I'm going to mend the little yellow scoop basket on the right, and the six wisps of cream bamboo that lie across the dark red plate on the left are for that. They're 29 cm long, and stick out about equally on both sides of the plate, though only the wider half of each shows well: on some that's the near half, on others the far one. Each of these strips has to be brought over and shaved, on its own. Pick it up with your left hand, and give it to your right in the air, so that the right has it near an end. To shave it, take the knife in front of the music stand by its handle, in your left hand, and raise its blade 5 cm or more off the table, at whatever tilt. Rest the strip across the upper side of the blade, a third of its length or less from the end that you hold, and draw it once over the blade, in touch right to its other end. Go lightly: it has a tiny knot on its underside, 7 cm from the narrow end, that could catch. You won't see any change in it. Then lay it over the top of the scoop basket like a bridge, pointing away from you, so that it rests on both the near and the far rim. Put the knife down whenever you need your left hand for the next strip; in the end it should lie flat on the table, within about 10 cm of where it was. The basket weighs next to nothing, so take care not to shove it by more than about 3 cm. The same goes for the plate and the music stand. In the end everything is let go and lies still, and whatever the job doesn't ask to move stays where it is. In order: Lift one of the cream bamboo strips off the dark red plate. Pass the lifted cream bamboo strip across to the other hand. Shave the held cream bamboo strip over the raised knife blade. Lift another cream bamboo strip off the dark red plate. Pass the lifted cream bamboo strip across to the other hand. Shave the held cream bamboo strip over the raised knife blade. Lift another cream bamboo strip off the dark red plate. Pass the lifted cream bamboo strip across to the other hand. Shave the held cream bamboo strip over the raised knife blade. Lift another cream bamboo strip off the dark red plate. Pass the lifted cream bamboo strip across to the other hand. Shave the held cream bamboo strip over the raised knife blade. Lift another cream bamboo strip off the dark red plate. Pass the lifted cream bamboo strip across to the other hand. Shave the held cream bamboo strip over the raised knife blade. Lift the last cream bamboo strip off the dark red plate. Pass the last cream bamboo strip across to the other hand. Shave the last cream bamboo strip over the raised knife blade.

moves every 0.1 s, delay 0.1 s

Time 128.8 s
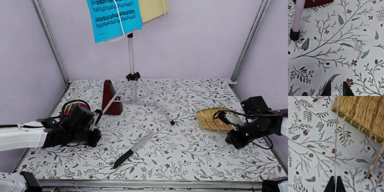C541 R579650347479592533589504546001 L439651357524581554594496465017

R512502512501512497499 L455508507492491504500
R512502512501512497499 L456507507492492504500
R512501512502512497499 L457506507492492503500
R513501513502513497499 L458505509492492503500
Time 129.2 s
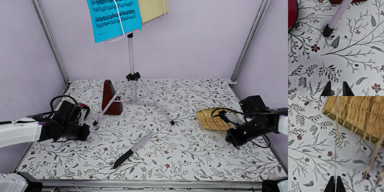C541 R580651349482592534592504539001 L425652363514583553598496479017

R513501513502513497499 L460504511492492502500
R513502512501513497499 L462501513493492502500
R513502512501513497499 L463498516494492501500
R513502512501513497499 L463497516494492501500
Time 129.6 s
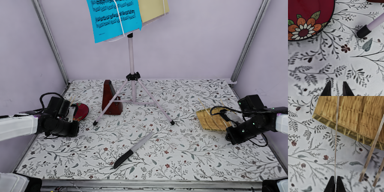C541 R581652352485593534595505530001 L409654368505587550600497494017

R513502512502512497499 L465498515494492501500
R512501510502510497499 L476499510495495501500
R512500509502509497499 L480499507495497501500
R511500508502509497499 L484499506496497500500
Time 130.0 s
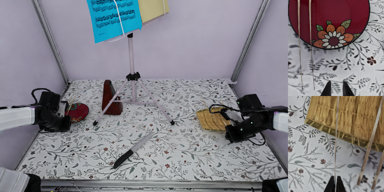C541 R582653354487593535597505525001 L399654372499588547600499504017

R511500508501509497499 L482498507496497500500
R511500508501508497499 L485498506496497500500
R511500507501507497499 L488498505496498500500
R511500506502507497499 L491498504497498500500
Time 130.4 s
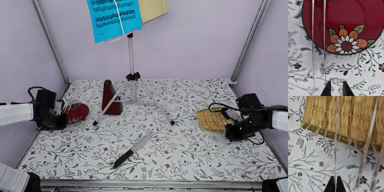C541 R582653355488593535598505521001 L394655375496589546600500508017

R511500505502507497499 L492498502497499500500
R510501505502506497499 L492498502497499499500
R510501505501506497499 L492498503497499499500
R510501504501506496499 L492498503497498499500
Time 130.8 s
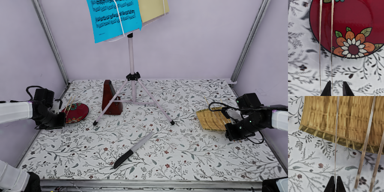C541 R582653356488593536598505519001 L390655376495589545599500511017

R510501504501506496499 L496498501497499500500
R510500504502505496499 L499498500497500499500
R509500504502504497499 L500498499497501499500
R508500503501504497499 L501498499497501499500
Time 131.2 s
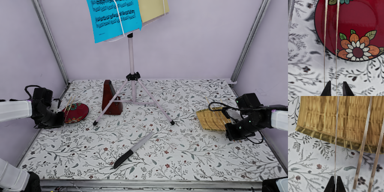C541 R583653356491593536599503517001 L389655377494589545599500513017

R506500501501503498499 L500498499
R504501500 L501498499
R501501500
hold
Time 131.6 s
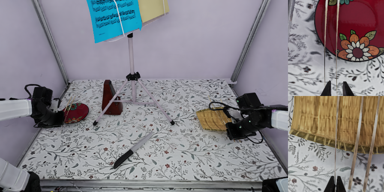C541 R585653357493593537599501514001 L389654377495590544599500512017

R500501498 L500501498
R499501498
R499501498
R499501498
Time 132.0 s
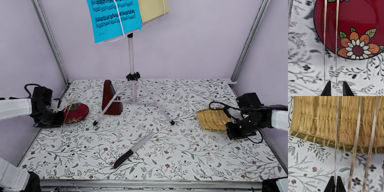C541 R585653357494592538599501514001 L389654376495591542599500512017

R499501498
R500501498
R500501498
R500501498
R499501498
R500501498
R500501498
R500501498
R500501498
R500501498
R500501498
R500501498
R500501498
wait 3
R501507500 L500506504
R501511500499500499499 L499511506
R502514501 L499515507
R502512505501500498499 L499515506
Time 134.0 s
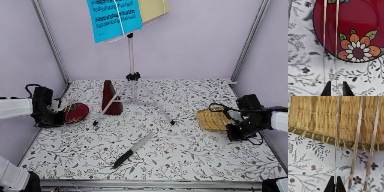C541 R585655356494593536599501514001 L389656378495591542599500512017

R501510507 L499512504
R501509507 L499511502
R501509508 L499512501500499500500
R501509507501500498499 L499513500
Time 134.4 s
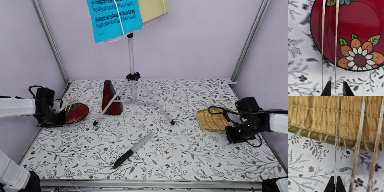C541 R585658355494593536599501513001 L389658380495590543599499512017

R501508507 L499513498
R501506506 L499512496
R501506506 L499511495
R501505505 L500510493
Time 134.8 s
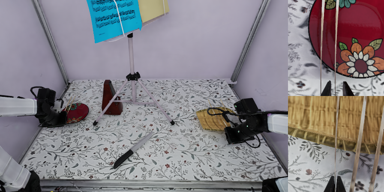C541 R586660356495593536599500513001 L389660382495589544599499512017

R500504505 L500510492
R500503505 L500510491
R500503505 L500510491497499500500
R501503504 L500510490497499500500
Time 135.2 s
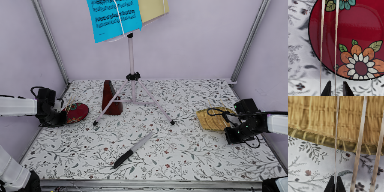C541 R586660356495593536599500513001 L389660383495589545599499512017

R500502504 L500509490497499500500
R500501503 L500507493
L500503497
hold
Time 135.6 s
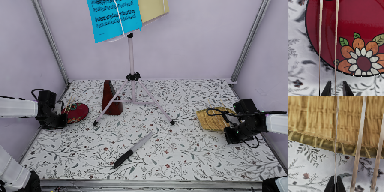C541 R586661357496593537599499513001 L389662380495590543599499512017

hold
hold
hold
R500499499500500500514 L499500500500499500483
R500499499500500500512 L500500500500499500483
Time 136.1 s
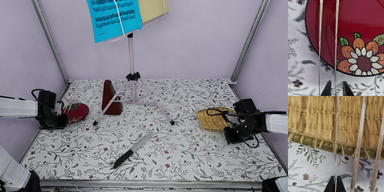C541 R586661357496593537599499513002 L389662380495590543599499512012

R500500499500500500510 L500500500500500500493
hold
hold
hold
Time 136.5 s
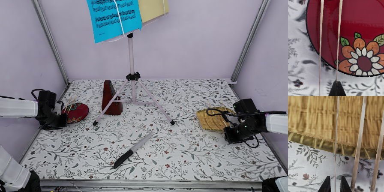C541 R586661357496593537599499513012 L389662380495590543599499513001

R497482492500495500500 L501483491
R495464486501490501500 L503467483500502500500
R485461485501486502500 L506463469500507500500
R476463492502484503500 L509464460500511500500
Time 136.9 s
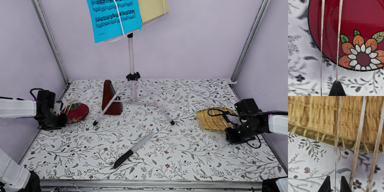C541 R586657355496593537599498517012 L389659378495590543599500512001

R468474495501483504500 L512475453498514500500
R472486494498486503500 L511491457495513499500
R472486496499486504500 L511495456494514499500
R470482500501486504500 L511493456495515499500
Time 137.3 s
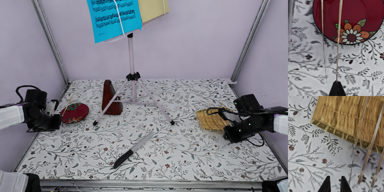C541 R579651353489592537595498531012 L391650368498589546600500504001

R465480501502484505500 L513490451496517499500
R470482502502487505500 L512490460497515499500
R470483501501487505523 L514491458496516499500
R469484501501486505523 L515494455495517499500
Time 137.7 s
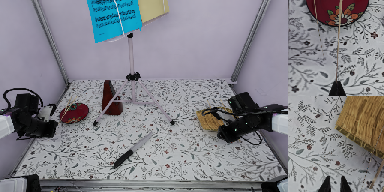C541 R571648352482591537590499544020 L393645357503588547600501492001

R463482501501484505515 L517493448495519499500
R469483501501487505500 L514494457496516499500
R465481501501485505500 L522494460495519499500
R460480500501482506500 L529495462494523499500
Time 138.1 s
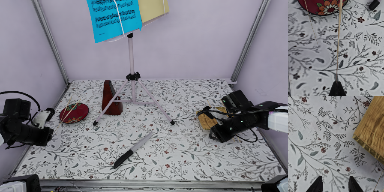C541 R563645352476590536583500556035 L396641346507587548598503480001

R462481500501483505500 L528496468494521498500
R459480498501481506500 L534493475495524498500
R457479497502479506500 L537489483497525499500
R463480498501482506500 L533487489498522499500
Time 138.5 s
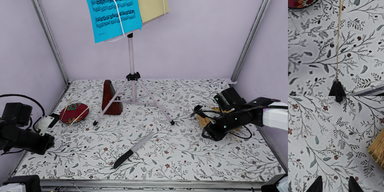C541 R554643352469589532573501568035 L402641339515590542593501464001

R459479497502480506500 L535484493500523498500
R457477496501479506500 L535483496500522498500
R463480496501482505500 L530485496500519498500
R459478494501480506500 L535484496500521498500
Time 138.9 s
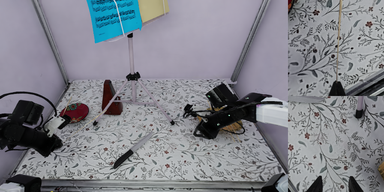C541 R542638351460588527557501582035 L414639337524590535581501441001

R459478493501479506500 L536483497500522498500
R465480494500482505500 L531484498501519498500
R460478493501480506500 L535483499501521498500
R460478491500478506500 L537482499502522497500
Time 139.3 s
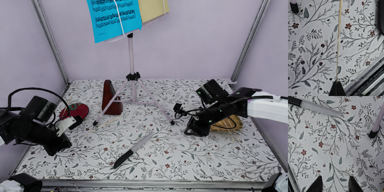C541 R533635351454586522543501590035 L421638336529592528570500429001

R466481492500482505500 L532482500503520497500
R461479490500479506500 L536480501504522496500
R460478489500478506500 L538481500503523496500
R466480491500482505500 L533481500503520496500
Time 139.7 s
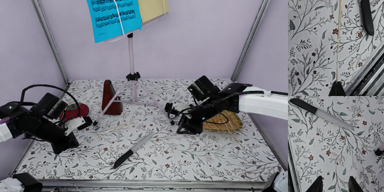C541 R524632350450585515529500596035 L429636335532592522557499418001

R462479490500480506500 L534480500503520495500
R462479488500478506500 L532481500503519496500
R467481489499481505500 L527482499503517496500
R464479488499479505500 L526483498502516496500
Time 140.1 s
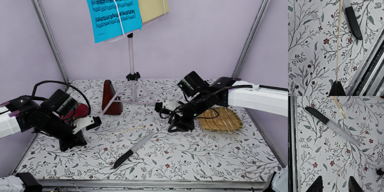C541 R514628349445583508512498599035 L437634335535592516543499410001

R466480486499479505500 L522484498502514495500
R471482488498483505500 L519485498502512496500
R474493488498487504500 L517486498502511496500
R480504488497491503500 L514487498502509496500
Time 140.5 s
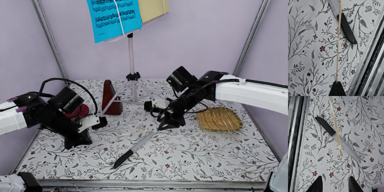C541 R505624348442582501496496600035 L441633335537592513535499406001

R479507490497494503500 L513487498502508496500
R481503493497495504500 L512487498501507496500
R482501495498496505500 L511487498501506495500
R484501497498497505500 L510487499501506495500
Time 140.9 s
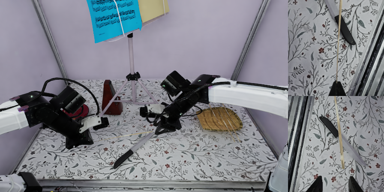C541 R502628346444583497491497600035 L442633335537592512532500405001

R483501496498498505500 L509487498501505496500
R484503495498498504500 L508488498502505496500
R485505495497498503500 L507489498501504497500
R487506495497499503500 L504495497500503498500
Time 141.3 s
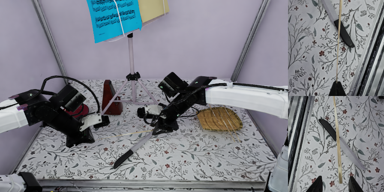C541 R499629346443582497489496599035 L444631336540591512530500405001

R488507496497499503500 L501497497
R489505496497500503500 L500499498
R491504496497500502500 L499500498
R493503495496500502500 L498500499
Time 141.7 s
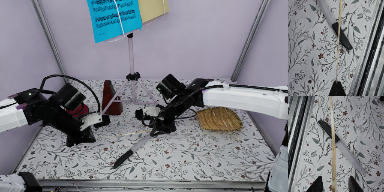C541 R497631346442581497489495599035 L445630335541590511527500404001

R494502496496500502500
R495502496496500501500
R495502496496499501500
R496501496497499501500
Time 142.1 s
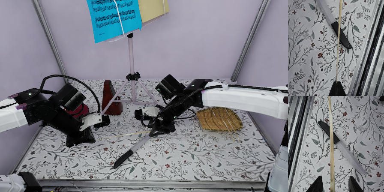C541 R497632346442581497490497599035 L445630335541591511527499404001

R496499496498499502500
R496495497
R497495498
R499496499
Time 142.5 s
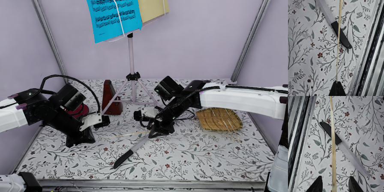C541 R496632345441581495489499599035 L445630335541591511527499404001

R500497500
R500497501
R500497501
R500498500
R501498500
R501498500
R501498500
R501498500
R501498500
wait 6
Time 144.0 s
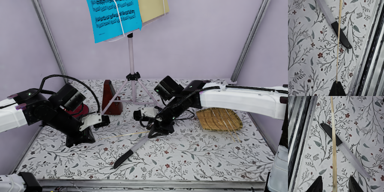C541 R495632345441580494489499599035 L445630335541590511527499404001

hold
hold
hold
hold
R501502500500500499465
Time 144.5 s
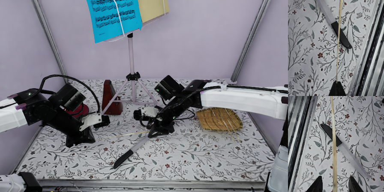C541 R495631345440580495489498599035 L445630335541590511527499404001

R501501500500500499465
R501501500500500499480
hold
hold
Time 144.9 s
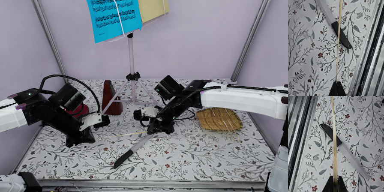C541 R495631345440580495488498599004 L445630335541591511527499404001

hold
L500500500500500500524
L500500500500500500524
L500500500500500500519
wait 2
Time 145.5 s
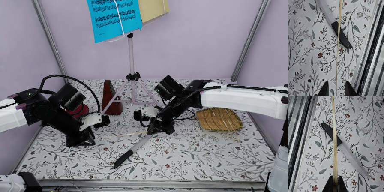C541 R496631344441580495488498599004 L445630335541591511527499404023

hold
R506511503499503501496 L498495499
R514522505499507501496 L496490498
R518521510499514502496 L496491498
R516511517500521504496 L496495498
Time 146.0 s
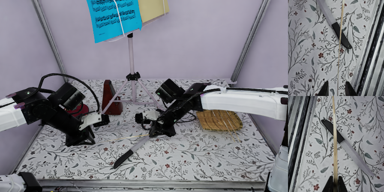C541 R499636343443582494491501600004 L445628335542590512527500404023

R509495526503524506496 L506512498499494500528
R506488528504525507496 L517525500499488499528
R503490523503519506496 L518527502500486499518
R505495521502518505496 L523534503500482498500
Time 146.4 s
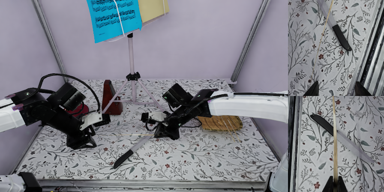C541 R503638346442581505510501600004 L447629334542590514530500405051

R506497520501518504496 L525534509501477497500
R506498518501516503496 L523532509501479497500
R506496517502515504496 L525534511501477496500
R506495518502515504496 L527534513502475495500
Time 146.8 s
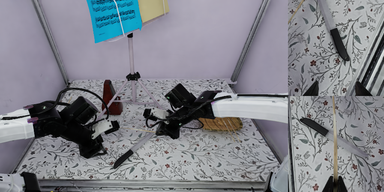C541 R504637349442581513524502597004 L454638333540589519543500410051

R506496515502512504496 L523530511502479496500
R505496516502512503496 L524534511502478496500
R504496515502511503496 L525534513503477495500
R504497514502510503496 L522532511503479496500
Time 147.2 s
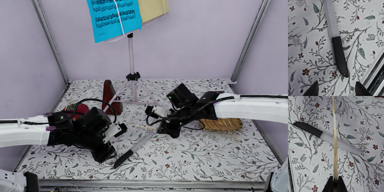C541 R505637351443580518533502594004 L461646335539588526557499418051

R504497513502509503496 L518533512503483497500
R504497512503508503496 L514529515503486497500
R503497511503507503496 L512528515503489497500
R502496511503505503496 L507524510502492498500
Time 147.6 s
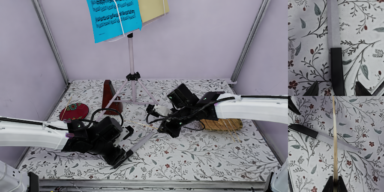C541 R507637352444580522540502592004 L469655338536587533568499427051

R502496510503504503496 L504521508502495499500
R501496509503503503496 L503518507502496499500
R501496509503503503496 L502519507502497500500
R501497509503503503496 L500520506501497501500
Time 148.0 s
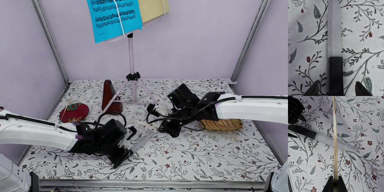C541 R507637353445580523541502591004 L471658340537587534570498428051

R501497508502503503496 L498519505501497501500
R500498506501502502496 L498518505501497501500
R500498503 L497518505
L497518504
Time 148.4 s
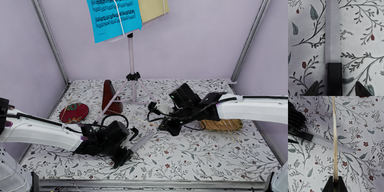C541 R507636355443578527544501590004 L473661341537586534570498428051

L495515503
L494513502
L493511502
L492511502501498502500
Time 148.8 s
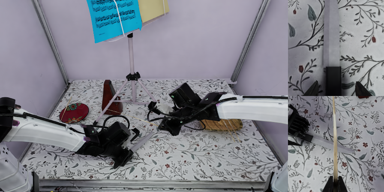C541 R507636355443578527544501590004 L474662341538586534570498428051

L491511501501498502500
L491511501501498502500
L491510501500498502500
L495506502
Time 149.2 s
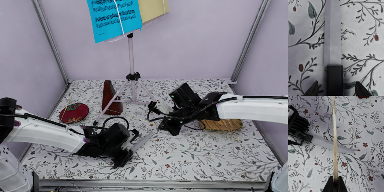C541 R507636355443578527544501590004 L472665341537586535570499428051

L498502502
hold
hold
hold
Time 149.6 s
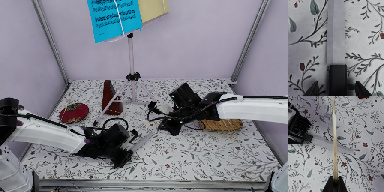C541 R507636355443578527544501590004 L472665342536586536570500429051

hold
hold
L500500500500500500460
L500500500500500501460
L500500500500500501463
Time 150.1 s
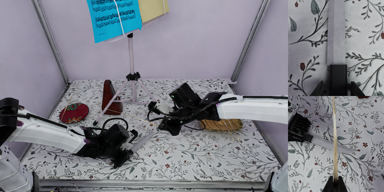C541 R507636355443578527544501590004 L472665342536586536571499429031

L500500500500500501477
L500500500500500501477
L500500500500500501477
R500501500 L502485498500499500490
R500502501 L504470497500498500490
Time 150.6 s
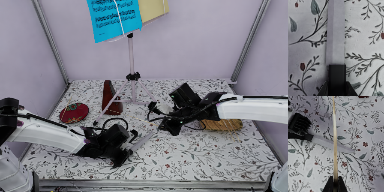C541 R507636355443578526544501590004 L472665342536586536571499429024

R500502501 L504468497
R500503501501500499496 L512458494501495499490
R499504501 L520453489502493497490
R499505501 L524453486501493497490
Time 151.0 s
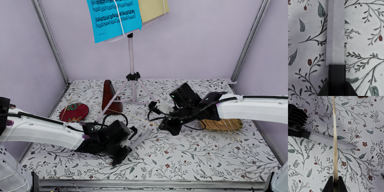C541 R507636355443578527544501590004 L472660341532588536574501432024

R499506502 L523451487501491496490
R499506502 L516454490501490497490
R500507502501499499496 L513458491501490498490
R500507503 L509467492501492498490
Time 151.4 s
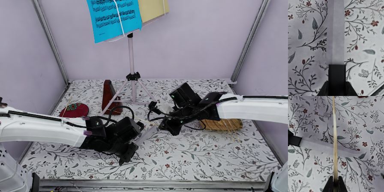C541 R507636355443578527544501590004 L479648338531587539578500438024

R500508503 L505471494501494499490
R499509503 L502476496501496499490
R499509502502498499496 L502476497
R499509502 L504476498
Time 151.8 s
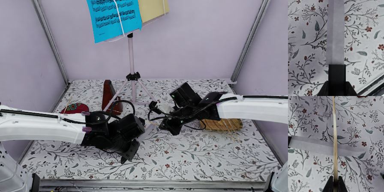C541 R508636355444578527544501590004 L481642336528587540582500442024

R498512502 L505479498
R498513503 L505482498502501498490
R497514503 L506484498503501497490
R497513504 L506485498503501497490
